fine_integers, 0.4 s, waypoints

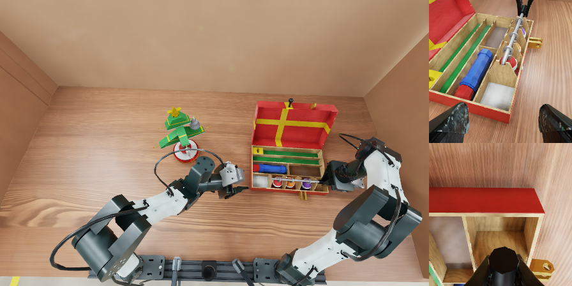R 297 -419 75, 0 24 -97, -100 4 1, 17. L 278 -107 133, 20 -91 -38, -98 -21 0, 49. Camera 54 -19 862, 45 2 -89, 3 -100 -1
29660,-41945,7471,-20560,21364,2563,1707,27820,-10703,13259,16748,-13455,11245,4854

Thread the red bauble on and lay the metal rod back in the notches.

29877,-41634,6708,-20506,21457,2382,1324,27901,-10706,13222,16743,-13409,11223,4944
